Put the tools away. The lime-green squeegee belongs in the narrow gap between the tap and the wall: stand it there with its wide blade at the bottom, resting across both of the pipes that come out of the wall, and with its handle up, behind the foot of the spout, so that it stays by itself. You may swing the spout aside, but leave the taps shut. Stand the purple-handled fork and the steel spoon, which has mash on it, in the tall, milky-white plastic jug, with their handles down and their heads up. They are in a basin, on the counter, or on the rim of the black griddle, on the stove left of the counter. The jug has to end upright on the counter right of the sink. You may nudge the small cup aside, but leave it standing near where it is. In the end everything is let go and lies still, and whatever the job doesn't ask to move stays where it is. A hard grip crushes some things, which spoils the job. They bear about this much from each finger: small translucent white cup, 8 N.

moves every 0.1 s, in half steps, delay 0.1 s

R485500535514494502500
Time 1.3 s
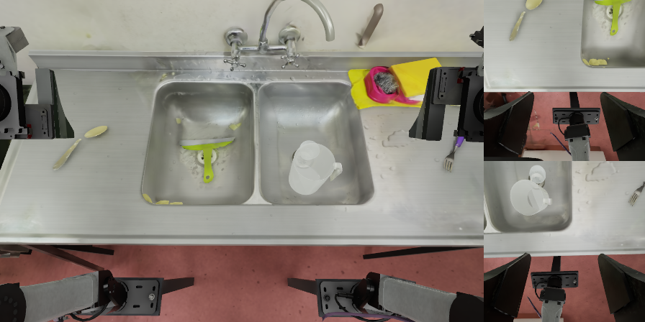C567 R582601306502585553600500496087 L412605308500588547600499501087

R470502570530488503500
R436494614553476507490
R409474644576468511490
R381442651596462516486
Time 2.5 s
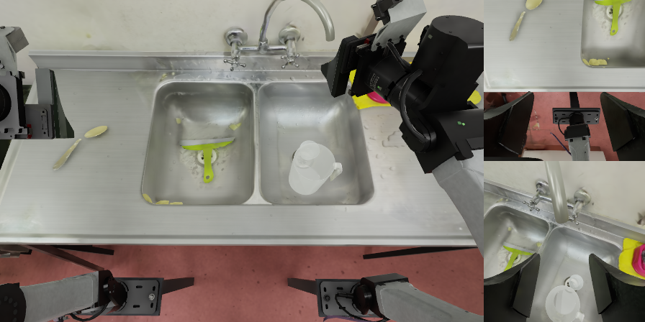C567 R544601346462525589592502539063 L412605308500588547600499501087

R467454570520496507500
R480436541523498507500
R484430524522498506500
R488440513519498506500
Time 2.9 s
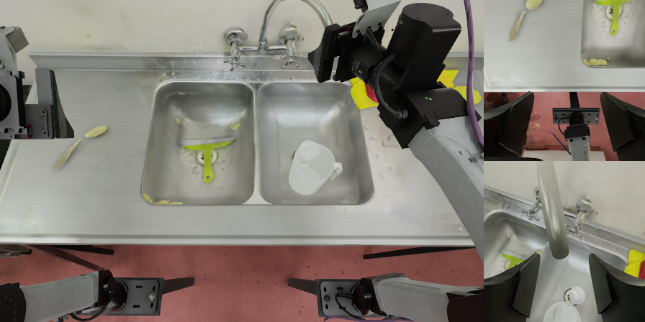C567 R540604355461523589592502540063 L412605308500588547600499501087

R488446511516498506500
R489454509514498505500
R489454509514498505500
R491460508513498504500
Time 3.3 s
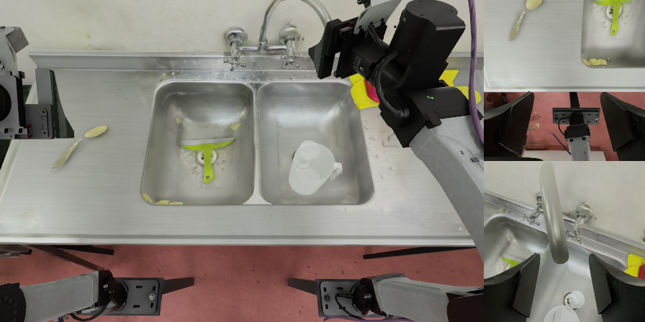C567 R540601356460520590592502540063 L412605308500588547600499501087

R492472506509500502500
R495488503
hold
R501506501
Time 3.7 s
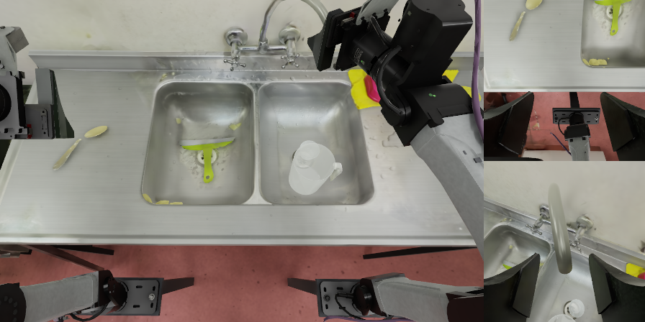C567 R538596357459515590591501541063 L412605308500588547600499501087

R504506501
R503506500
R503504500
R503504500
R503504500
hold
R503504500
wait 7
R512502505
R525502511
R538502523499492499500
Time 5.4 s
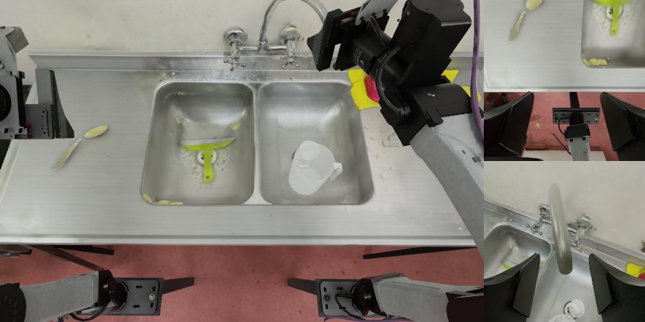C567 R539597357459515590591501541063 L412605308500588547600499501087

R550496534500486500500
R549490538500478500500
R540490536501472499500
R539492537501470499500
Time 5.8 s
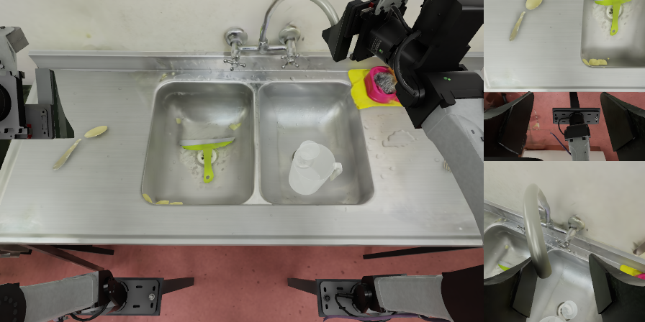C567 R547597363456515589590503544063 L412605308500588547600499501087

R536492538501470499500
R535494539500468497500
R531494541500468497500
R528496541500470497500
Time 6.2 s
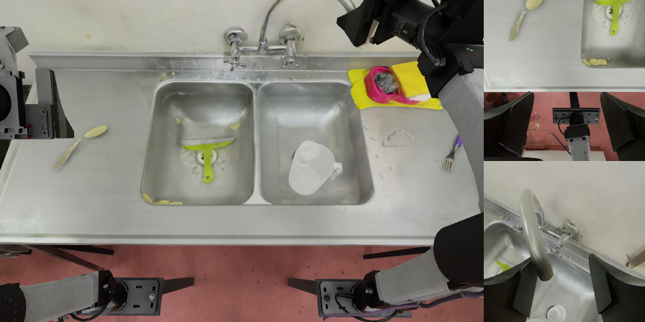C567 R555596372446515583584503554063 L412605308500588547600499501087

R529498539500470497500
R523502528499474499500
R517504517499478499500
R508506500497486500500
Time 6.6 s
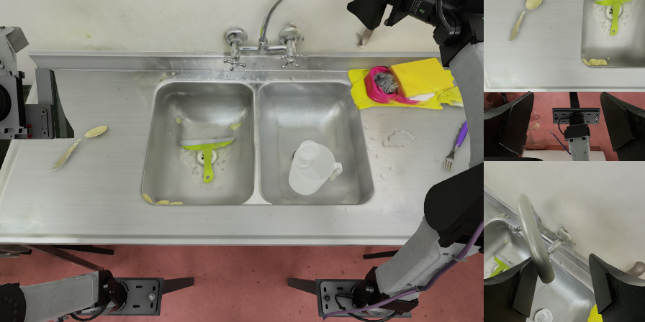C567 R559595381437514576577502563063 L412605308500588547600499501087

R504506493496490499500
R501506487497494497500
R493506483497494497500
R490508481496496499500
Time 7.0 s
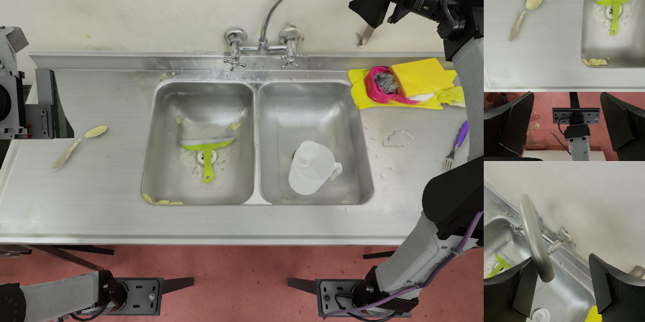C567 R560594381435514574575502566063 L412605308500588547600499501087

R487510478494496500500
R489508479494496500500
R492498479
R493488481
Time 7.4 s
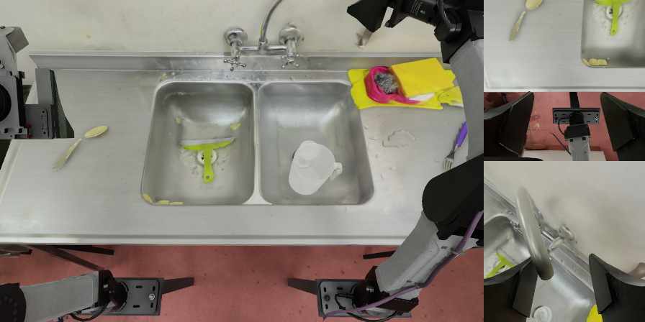C567 R560597381434515574575503566063 L412605308500588547600499501087

R493488481
R495488482
R496488480
R495488482
R495488482
R495488485
R497494492
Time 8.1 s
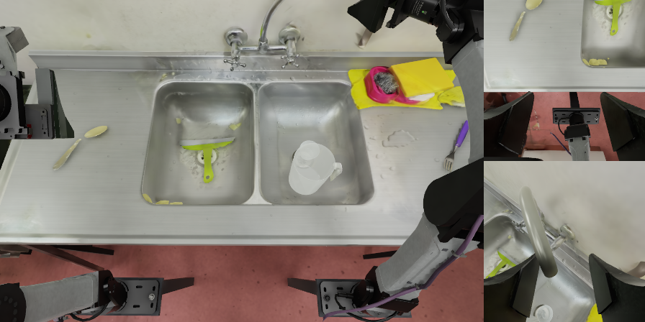C567 R560596380434515574575503566063 L412605308500588547600499501087

R497502497
R499506501
R499508501
R500506503
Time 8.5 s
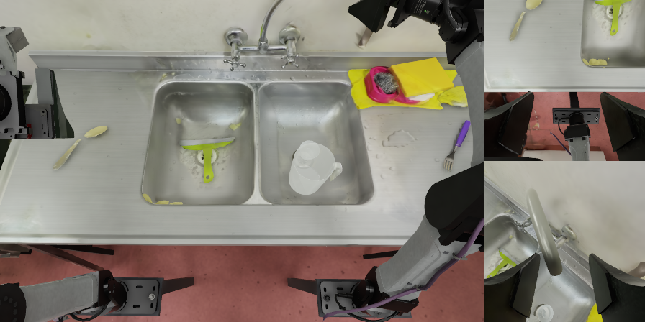C567 R559595378434515573574503567063 L412605308500588547600499501087

R500506503
R500504503
R500504503
R500504503
R500504503
R500504503
R500504503
R500504503
R500504503
R500504503
R500504503
R519500482
R537496461
R544494427
R552474399504500498500
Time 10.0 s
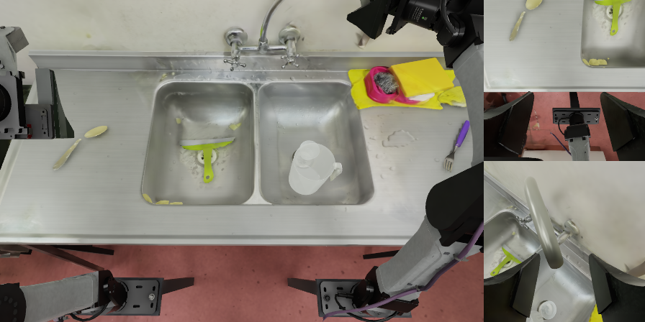C567 R561600376433518572574507567063 L412605308500588547600499501087

R500486380500498497500
R446510374493496496500
R401554395483502495500
R381580423478508491500
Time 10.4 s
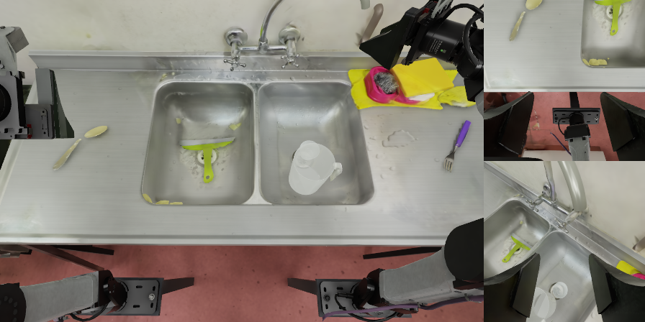C567 R562603358434522571574511566063 L412605308500588547600499501087

R379596462475522486500
R387598488478534483500
R394596505480542480494
R399592511483546480494
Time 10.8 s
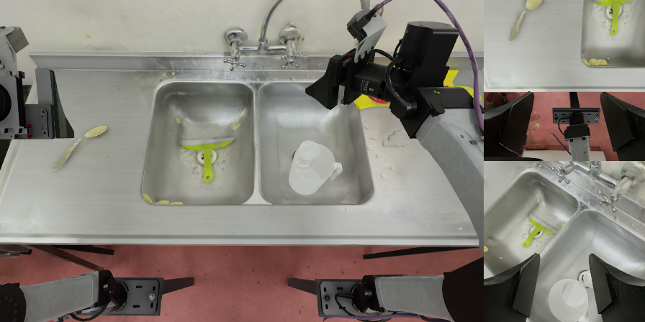C567 R537623346435540565575518564062 L412605308500588547600499501087

R400588518485550481494
R399600526482552481500
R399622526476554482500
R398624524476554482500
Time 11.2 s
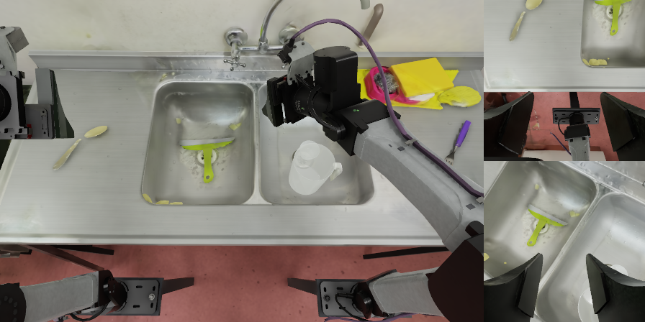C567 R515639343448555565584516553056 L412605308500588547600499501087

R394604529483554483500
R388590529485554484500
R389594522482552484494
R395608513479552481494
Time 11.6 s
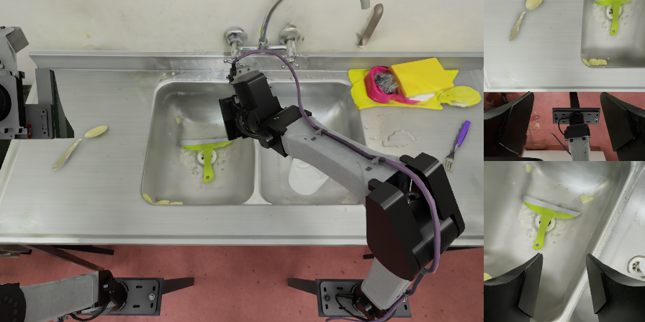C567 R493659343465568564592513537055 L412605308500588547600499501087

R407624505478548480495
R418636499476544479500
R442654499482536481500
R460666502488530484500
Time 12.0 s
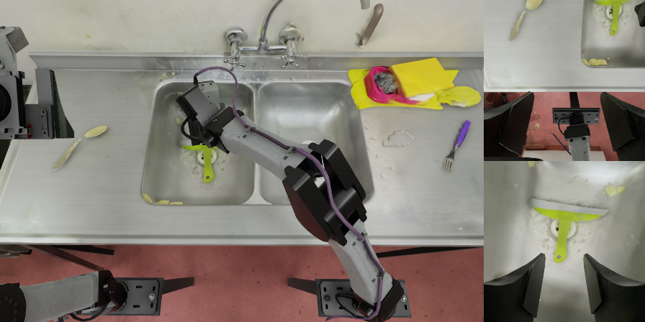C567 R471678344478577560597511521050 L412605308500588547600499501087

R489664501492524485500
R497650506498518487500
R503606508502514491500
R499564516508512497500
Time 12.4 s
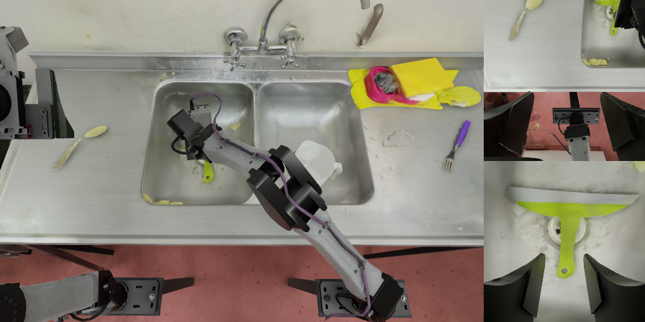C567 R468704342488583554599505514050 L412605308500588547600499501087

R491524522513510501500
R489504525514508502500
R491502522513508501500
R497506516511508499500
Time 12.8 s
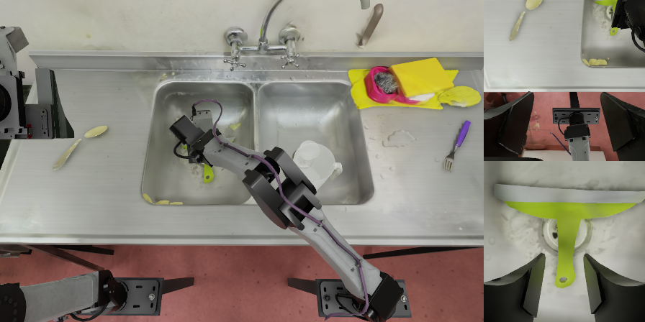C567 R468709342489583554599505513050 L412605308500588547600499501087

R498508514510508498500
R499508513508508497500
R502510510507506495500
R503510505504504496500
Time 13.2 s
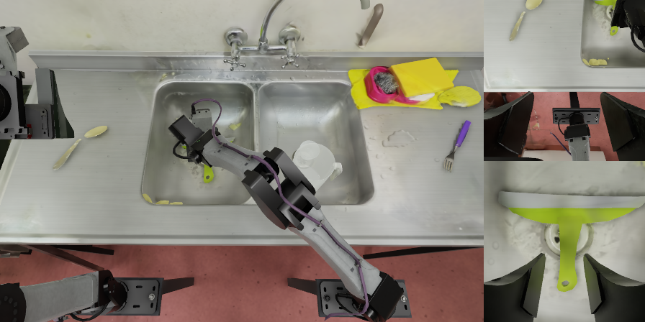C567 R467708344489581557599505511050 L412605308500588547600499501087

R504506501
hold
hold
hold
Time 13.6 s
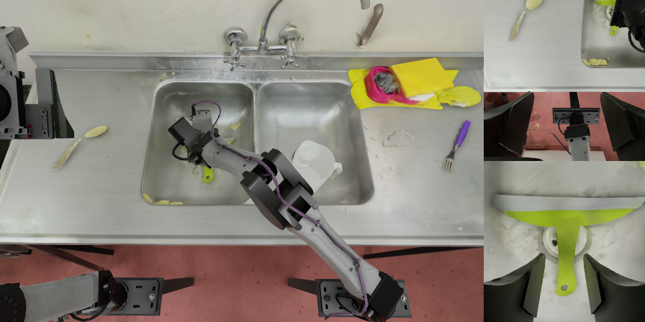C567 R467710345492581559599503510050 L412605308500588547600499501087

hold
hold
hold
hold
hold
hold
R503502497
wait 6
R503514497
R504526496499498501500
R504540496
R504556496
R503558497
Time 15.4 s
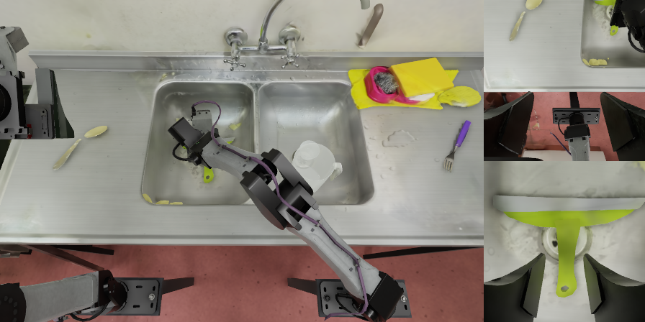C567 R468711345492580559599503509050 L412605308500588547600499501087

R503552497
R500534500
R496520504
R496516504
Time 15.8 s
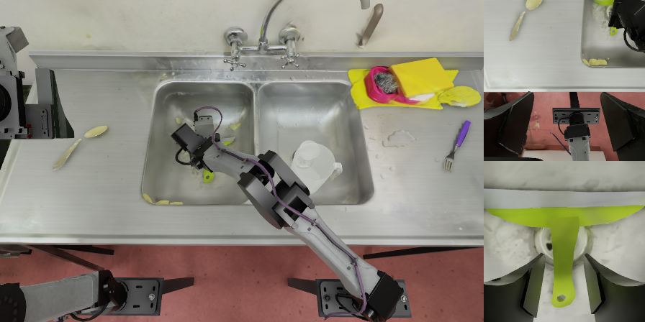C567 R468717344493581558600502509050 L412605308500588547600499501087

R497516503
R499516501
R499516501
R499514501
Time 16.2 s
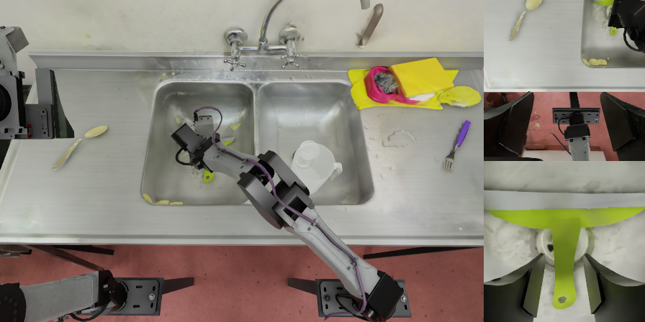C567 R468717344492581558600503509050 L412605308500588547600499501087

R499514501500496503494
R500512500500496503494
R501510499
R501508499
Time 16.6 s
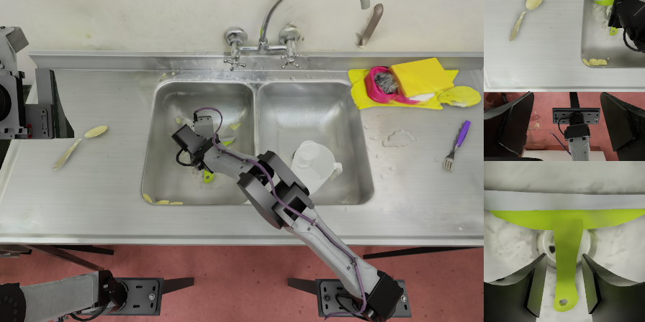C567 R467718344490580559599504511044 L412605308500588547600499501087

R504508496
R505508494
R505508494496500499494
R504508493496500499494
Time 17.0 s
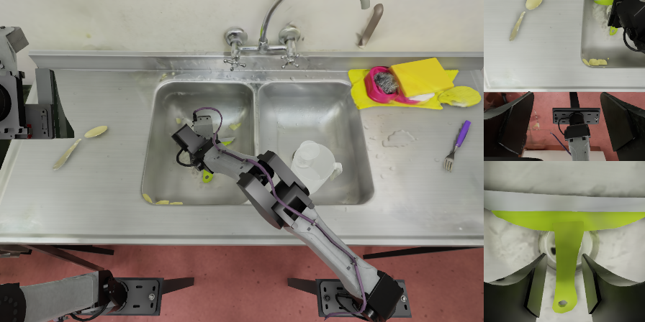C567 R467718345489580560599505512043 L412605308500588547600499501087

R504508493
R504508493
R504508493
R505506494
R505506494497502497461
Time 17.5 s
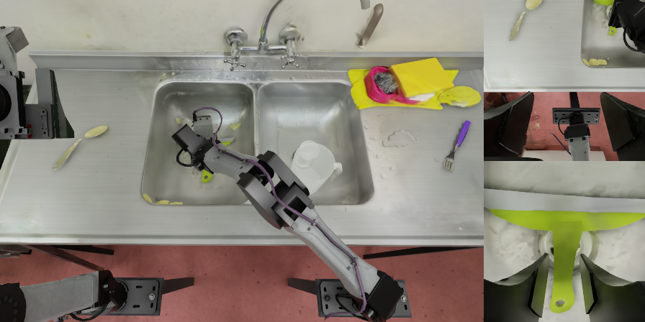C567 R467718345489580560599504512039 L412605308500588547600499501087

R505506494497502497461
R504506493497502497464
R505506494497502497465
R505506494497502497465
R505506497
R504504498
R503504497
R503504497
R503504497
R503504497
R503504497
R503504497
R503478497
R503452497
R504412496496502502490
R504372493493502505490
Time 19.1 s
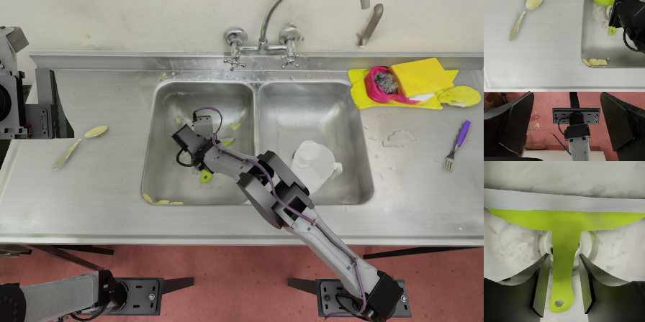C567 R467718344490580559599504512037 L412605308500588547600499501087

R498342482480508522490
R481314483473514543490
R473292482463522563490 L521498497512512495500
R475284477455528572490 L544496493526524491500
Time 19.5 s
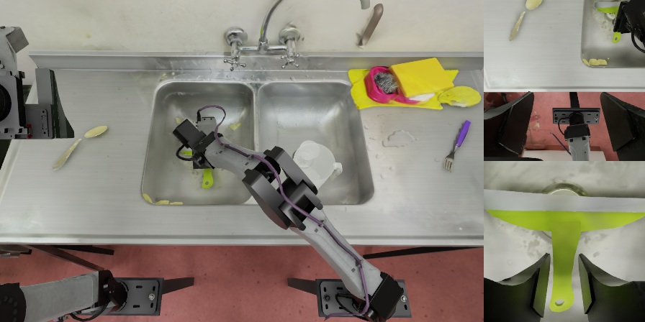C567 R469709336487589544599511507036 L412605308501588547600499501087

R482284460445530574490 L576488487546542485493
R483286444439530574490 L600470484567556479493
R486280429432528573490 L614456492579566477491
R490270421430528572490 L619454499584570475495
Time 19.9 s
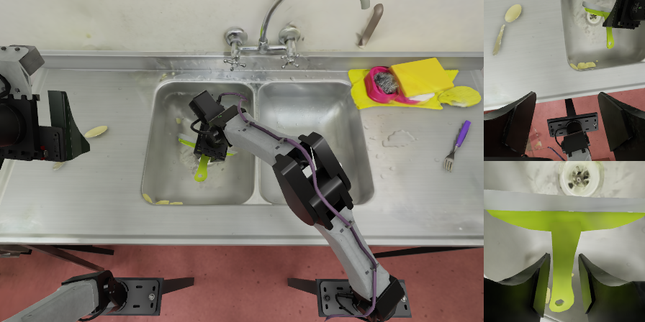C567 R471688331466591521591538482036 L422608304516579559598492485080

R496258421429526571490 L622456507584574475493
R505248419429526571490 L622456507585574474495
R515244420427522569490 L624450506588574474492
R524244419426520565490 L625442499591574474495
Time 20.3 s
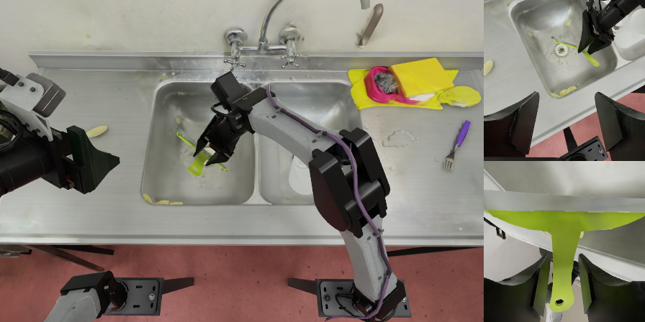C567 R472663320442581496572549450036 L439607301546552572587490452072

R532248422426516562490 L626434494592574475492
R541252418427514561490 L623430489593574473495
R540284428439508553490 L619428483590570471492
R535314440453504544490 L616426478589568469495
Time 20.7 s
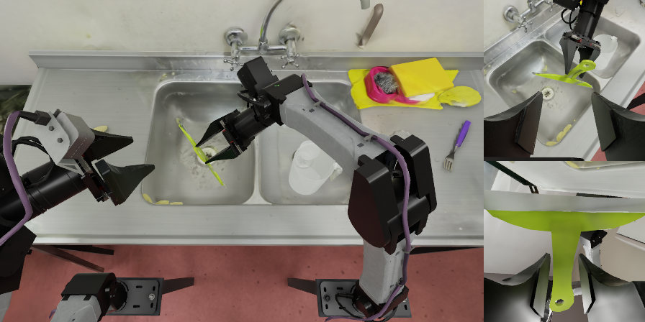C567 R477637311423559478552540425036 L458606300575519563564503423063

R520360459474500533490 L609426480581558473495
R515398468487498523490 L602424481574548475500
R511420475497498519490 L577434491554530481500
R512426478502498515490 L554452500536514487500
